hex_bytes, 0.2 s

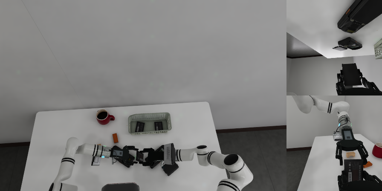R -7 1122 241, -89 45 5, 6 1 100, 52. L -44 1099 243, 93 36 -5, 6 -2 100, 61. Camera 1275, 0 87 49, 100 0 0

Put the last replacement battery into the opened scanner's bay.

7A581D7417367B09325678197EB72E855859926001
